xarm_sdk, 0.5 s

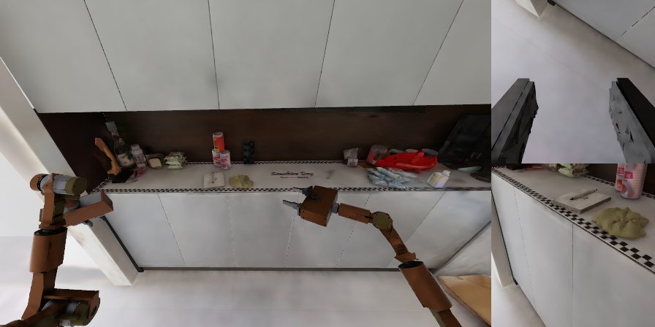R 615 -168 160, 59 79 -17, 80 -60 0, 84. L 553 596 102, 32 21 -92, 53 -85 0, 28. Base. Camera 114 4 618, 86 1 -52, 0 -100 -2
right.set_servo_cartesian([614.5, -168.2, 160.1, -178.5, -80.3, 51.5])
right.set_gripper_position(848)
left.set_servo_cartesian([553.1, 595.6, 102.3, -179.7, -22.7, 32.1])
left.set_gripper_position(282)
base.move(0.0, 0.0, 0.0)

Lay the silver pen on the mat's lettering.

right.set_servo_cartesian([614.6, -168.2, 160.1, -178.6, -80.3, 51.5])
left.set_servo_cartesian([553.4, 595.4, 102.3, -179.7, -22.7, 32.1])
left.set_gripper_position(281)
base.move(23.2, -10.0, -2.5)
